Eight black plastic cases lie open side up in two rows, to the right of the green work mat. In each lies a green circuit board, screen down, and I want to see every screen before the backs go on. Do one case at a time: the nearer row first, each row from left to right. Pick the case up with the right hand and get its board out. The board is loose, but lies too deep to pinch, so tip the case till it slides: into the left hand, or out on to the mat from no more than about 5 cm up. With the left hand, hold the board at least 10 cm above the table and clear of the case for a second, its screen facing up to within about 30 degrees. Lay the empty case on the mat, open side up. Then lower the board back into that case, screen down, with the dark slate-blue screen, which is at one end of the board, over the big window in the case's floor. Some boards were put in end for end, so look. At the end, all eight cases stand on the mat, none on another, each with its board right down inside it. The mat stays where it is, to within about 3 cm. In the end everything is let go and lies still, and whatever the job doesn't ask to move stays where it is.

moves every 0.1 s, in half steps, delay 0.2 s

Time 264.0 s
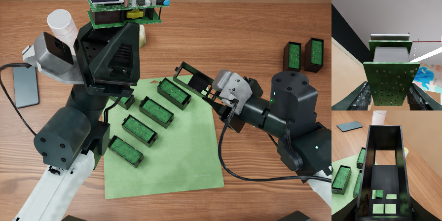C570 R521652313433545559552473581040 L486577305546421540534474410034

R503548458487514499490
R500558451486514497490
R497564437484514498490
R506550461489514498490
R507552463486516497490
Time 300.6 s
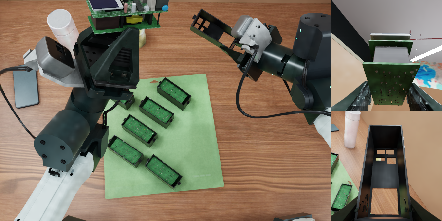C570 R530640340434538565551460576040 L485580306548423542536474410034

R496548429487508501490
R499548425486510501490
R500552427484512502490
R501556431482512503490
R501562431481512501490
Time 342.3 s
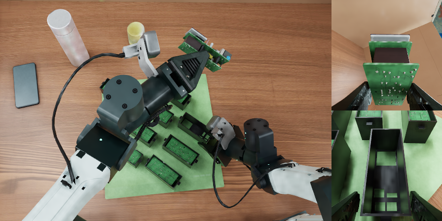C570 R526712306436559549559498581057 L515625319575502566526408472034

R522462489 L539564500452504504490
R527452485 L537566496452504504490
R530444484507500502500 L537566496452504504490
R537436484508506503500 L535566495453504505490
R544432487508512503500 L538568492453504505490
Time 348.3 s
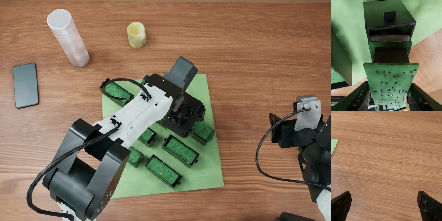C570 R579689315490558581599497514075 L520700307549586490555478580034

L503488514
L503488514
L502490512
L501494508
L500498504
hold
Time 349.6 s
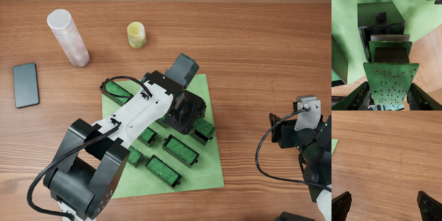C570 R579689315490558581599497514075 L520698309549587492554477581034

L485502495
L490502497
L492502497500504500490
L492502495
L494508496499506503490
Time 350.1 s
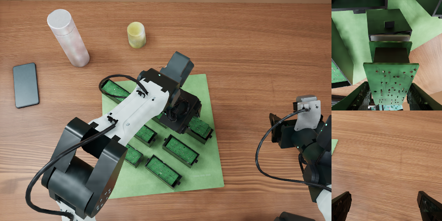C570 R579689315490558581599497514075 L517699309548587491552480583034

L497512497
L499516498
L503516497498504507490
L506518498494504513490
L509516501494504513490
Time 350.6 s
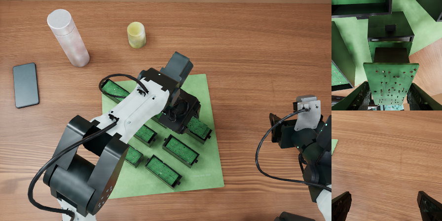C570 R579689315490558581599497514075 L516700309547588489553482583034

L511518500495506515490
L513516495495506515490
L517518495496506517490
L515514494496504512490
L516512496497504514490
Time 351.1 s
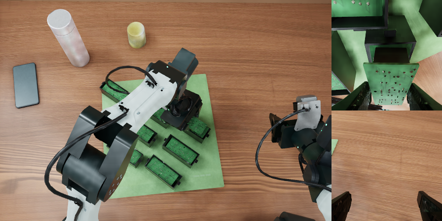C570 R579689315490558581599497514075 L516703311539591484555491583034

L516510496496502517490
L516508496498502511490
L512508493500502506490
L507504491
L507504491
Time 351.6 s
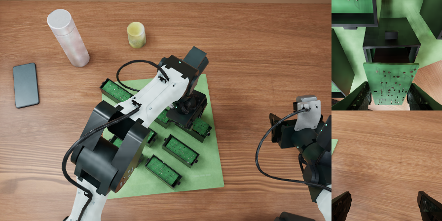C570 R579689315490558581599497514075 L518705312531593481555499583034

L509504490
L509502490
L507502491
L504502494
L503502497
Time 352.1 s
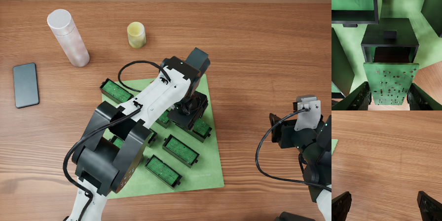C570 R579689315490558581599497514075 L519705311529594481556499583034

hold
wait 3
L499500498498500501515
L500500500500500500515
L500500500500500500510
hold
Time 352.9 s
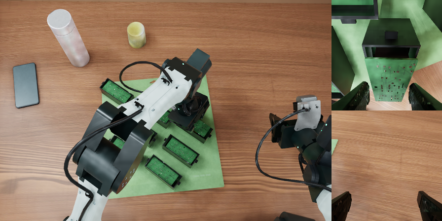C570 R579689315490558581599497514075 L519706311529594481556499583043

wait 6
L500492500
L500484500
L496462500
L492442501
L479420502508500499500
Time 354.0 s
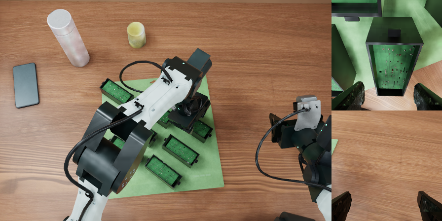C570 R579689315490558581599497514075 L519705310528594480556501583048

L470400501516502496500
L449386501533500498500
L427382505546498503500
L407406498547496510500
L403432499544494513500
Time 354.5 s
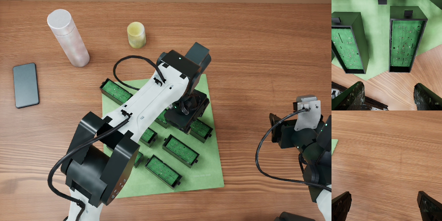C570 R579689315490558581599497514075 L515691307528595483556499583048

L411458496534494517500
L408464495533494517500
L403464495535494519500
L408466495534494517500
L406466496535492519500
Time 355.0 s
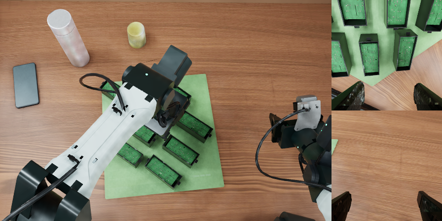C570 R579689315490558581599497514075 L500679304522597506554483582048

L401472493533492519500
L405476492531492520500
L409476492531492520500
L415482492527492520500
L420486493524492518500
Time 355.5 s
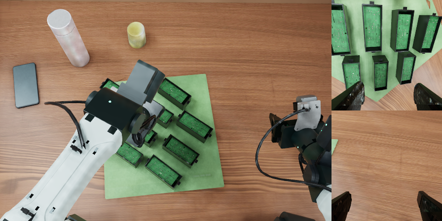C570 R579689315490558581599497514075 L485673302514596526552471580048

L429488495522494517500
L445490496517496515500
L452494497512496515500
L456496498511496511500
L458496497508496510500
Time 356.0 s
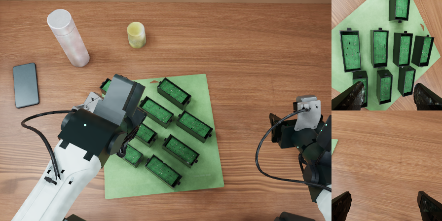C570 R579689315490558581599497514075 L475670300507592538551464578048

L460494496508498510500
L462496496508498510500
L461498494508498510500
L463498493507498508500
L468498495507498508500
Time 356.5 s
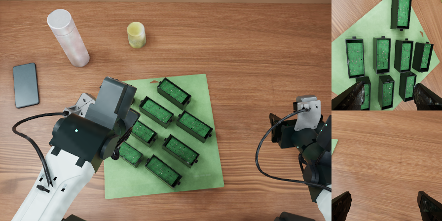C570 R579689315490558581599497514075 L470669300504591540550463578048

L475498497505498507500
L480500497505500507500
L480500499505498507500
L480500499505498507500
L480500499504498505500
L485498499
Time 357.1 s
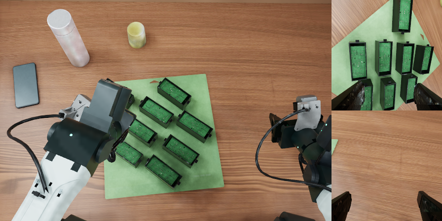C570 R579689315490558581599497514075 L468669299503591542551463578048

L491498499
L496500500
hold
hold
hold
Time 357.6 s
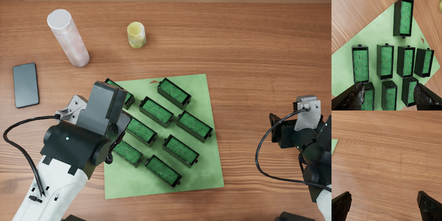C570 R579689315490558581599497514075 L466669299501590543551463578048

hold
hold
hold
hold
hold
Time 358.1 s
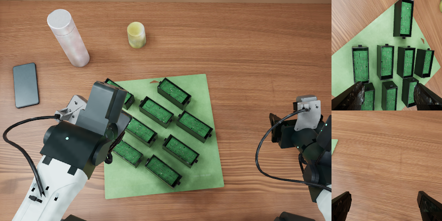C570 R579689315490558581599497514075 L466669299500590543551463578048

hold
hold
hold
hold
hold
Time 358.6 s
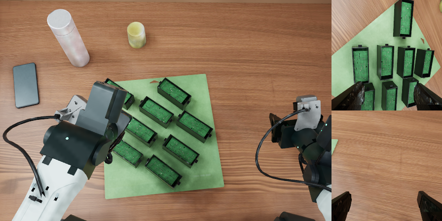C570 R579689315490558581599497514075 L466669299500590543551463578048

hold
hold
hold
hold
hold
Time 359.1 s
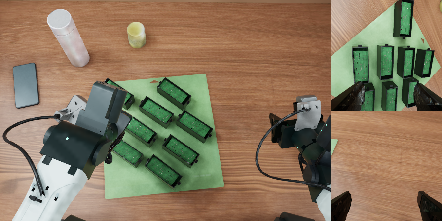C570 R579689315490558581599497514075 L466669299500590543551463578048

done
